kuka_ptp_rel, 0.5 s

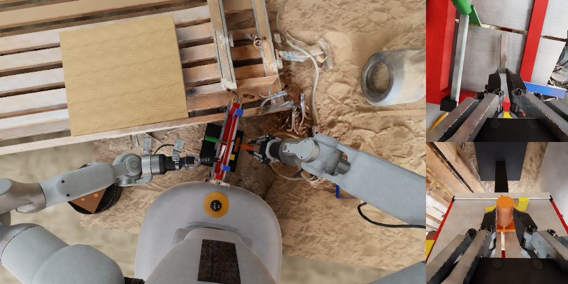R joints 36 32 -94 121 -124 32 18, 327 -78 364, 5 47 -88, -99 12 0, 22. L joints 26 -24 63 -104 -126 18 38, 271 24 370, 21 -97 -11, 15 -8 99, 9. Camera 258 37 1233, 8 1 -100, 13 -99 0

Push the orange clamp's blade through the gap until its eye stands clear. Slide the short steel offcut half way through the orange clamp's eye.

R: PTP_REL {A1 2.39, A2 2.20, A3 -2.80, A4 -0.04, A5 2.71, A6 -1.02, A7 -2.19}
R: GRIP(0.0)
L: GRIP(0.0)
